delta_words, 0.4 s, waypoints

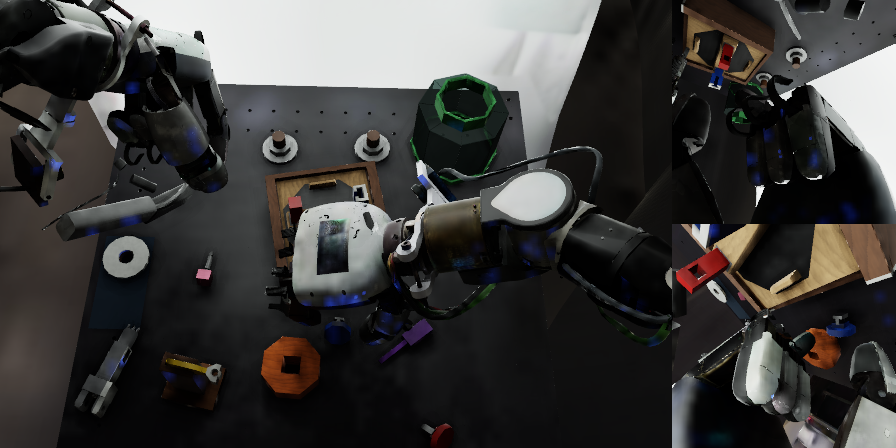R 2 660 231, -18 79 -58, 97 5 -23, 38, tips 39 103 68, 42 39 73, 23 74 2, 36 73 -13, 47 71 -29. L -109 529 333, 72 61 -33, -8 55 83, 24, tips 34 -96 76, 32 -45 78, 25 -73 17, 41 -70 5, 56 -67 -8. Camera 701, 0 89 46, 100 0 0

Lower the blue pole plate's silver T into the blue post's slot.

R left 1 down 23 near 1 ccw 1 open 6t500499500i500501500 L right 0 open 3t500500500i500499500
